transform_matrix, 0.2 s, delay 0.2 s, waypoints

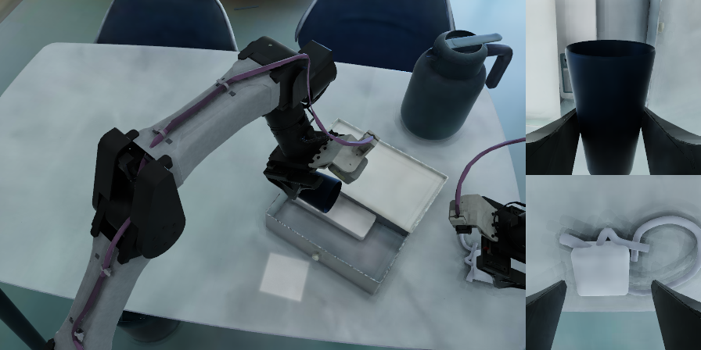R 255 -357 34, 7 30 -95, 98 -22 0, 83. L 335 -8 135, -23 -41 -88, -87 49 0, 54. Camera -75 15 766, 55 6 -83, 7 -100 -3
right matrix: 0.205 0.976 0.071 0.255 0.929 -0.217 0.301 -0.357 0.309 0.004 -0.951 0.034; gripper: 0.083
left matrix: -0.433 -0.870 -0.234 0.335 -0.770 0.492 -0.406 -0.008 0.468 0.005 -0.884 0.135; gripper: 0.054

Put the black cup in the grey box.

right matrix: 0.202 0.978 0.051 0.251 0.929 -0.207 0.306 -0.350 0.310 -0.015 -0.951 0.022
left matrix: -0.476 -0.834 -0.280 0.322 -0.729 0.552 -0.405 -0.022 0.492 0.012 -0.871 0.139; gripper: 0.013
